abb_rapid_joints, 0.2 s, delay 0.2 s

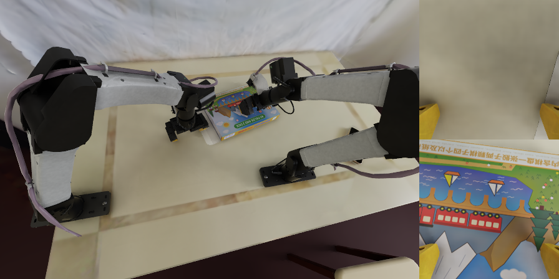R joints 6 79 34 -14 -9 -16, 305 -293 54, 49 20 -85, 41 -91 2, 94. L joints -60 127 93 -55 0 -75, 216 -14 13, 2 -2 -100, 27 -96 2, 93. Camera -86 0 567, 42 -15 -89, -17 -98 8
T_ROB_R: MoveAbsJ [5.5,79.3,34.0,-13.9,-8.6,-16.2], vmax, fine, tool0;
T_ROB_R: g_MoveTo 94.0;
T_ROB_L: MoveAbsJ [-59.6,127.2,93.3,-54.8,-0.1,-75.3], vmax, fine, tool0;
T_ROB_L: g_MoveTo 93.1;

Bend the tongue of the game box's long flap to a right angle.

T_ROB_R: MoveAbsJ [6.2,80.0,32.7,-14.6,-8.4,-16.6], vmax, fine, tool0;
T_ROB_L: MoveAbsJ [-58.7,115.5,77.2,-31.9,6.0,-75.1], vmax, fine, tool0;
T_ROB_L: g_MoveTo 93.8;
